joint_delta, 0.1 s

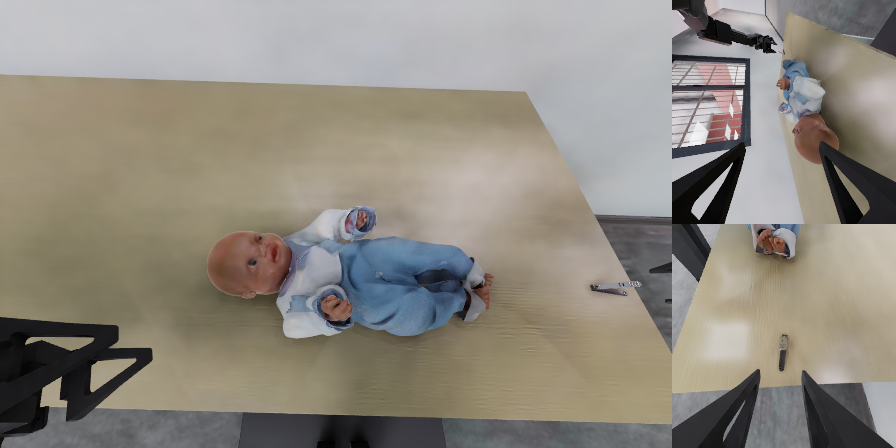R joints 64 116 18 -75 -27 18 -66, 336 -522 58, 8 70 -71, 99 -11 0, 47. L joints 2 -102 -81 129 -61 47 0, 237 233 184, 38 -89 -25, -13 21 -97, 85. Torso joints 100. Base. Camera 217 24 465, 50 -1 -87, -1 -100 1

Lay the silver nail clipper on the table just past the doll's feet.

R501500492500488501524499 L500500500500500500500501 B500500500
